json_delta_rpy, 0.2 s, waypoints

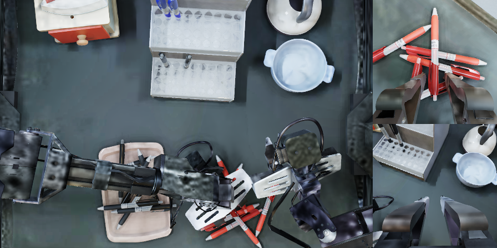R -13 -171 170, 66 22 -72, 33 -95 2, 16. L -171 -104 20, -32 -27 -91, -64 77 0, 26. Camera 1 1 852, 2 -1 -100, 1 -100 1

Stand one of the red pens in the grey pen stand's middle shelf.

{"right": {"position": {"x": -0.1, "y": 0.9, "z": 0.2}, "rotation": {"roll": 0.0, "pitch": 0.4, "yaw": 0.1}}, "left": {"position": {"x": -0.8, "y": 0.2, "z": -1.3}, "rotation": {"roll": 0.4, "pitch": -0.1, "yaw": -0.4}, "grip": 0.45}}
